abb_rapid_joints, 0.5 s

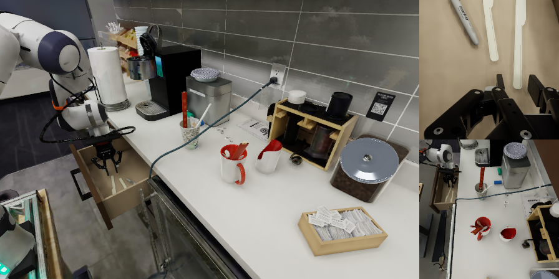R joints 24 45 22 -115 -43 121 -3, 339 282 49, -8 -54 -84, -99 15 0, 34. Camera 245 -581 722, 52 65 -55, 78 -62 1
MoveAbsJ [24.3,44.9,22.2,-114.6,-43.0,120.5,-2.6], vmax, fine, tool0;
g_MoveTo 34.2;

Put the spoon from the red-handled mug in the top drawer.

MoveAbsJ [23.8,42.5,22.6,-116.4,-42.5,120.8,-1.0], vmax, fine, tool0;
g_MoveTo 34.0;
